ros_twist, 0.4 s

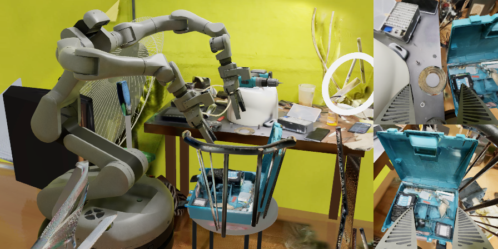R 593 -114 286, 51 16 -85, 30 -95 0, 95. L 624 224 311, 32 0 -95, 1 -100 0, 108. Camera 1015 -1608 932, -32 88 -34, 94 34 0

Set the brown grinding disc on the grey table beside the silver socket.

right_twist: {linear: {x: 0.000, y: 0.000, z: 0.000}, angular: {x: 0.00, y: 0.00, z: 0.00}}
right_gripper: {position: 0.096}
left_twist: {linear: {x: -0.002, y: 0.002, z: 0.002}, angular: {x: 0.00, y: -0.02, z: 0.01}}
left_gripper: {position: 0.109}
